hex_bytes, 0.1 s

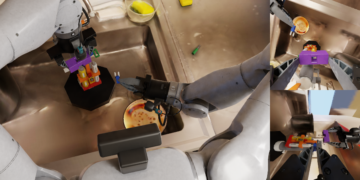R -44 801 420, -97 -3 26, 2 -100 -2, 7. L -177 727 461, 1 100 1, -83 1 -56, 73. Camera 1115, 0 90 44, 100 0 0

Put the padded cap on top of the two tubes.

800800800800800800FFF7EC7D38127F47E08309C1
